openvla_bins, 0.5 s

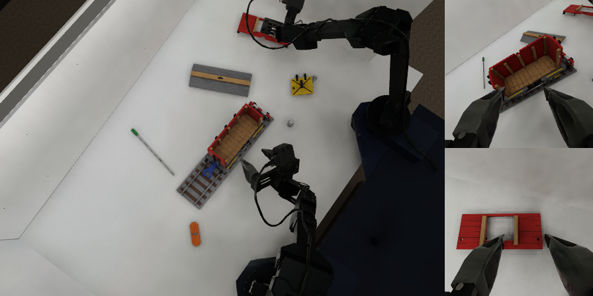R 196 -383 1336, 6 -29 95, 95 30 3, 69. L 92 28 1145, -53 -50 68, 84 -35 40, 69. Camera 1280, 0 -21 -98

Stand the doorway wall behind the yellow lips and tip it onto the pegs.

128 129 128 128 128 128 254 128 128 128 128 128 128 254
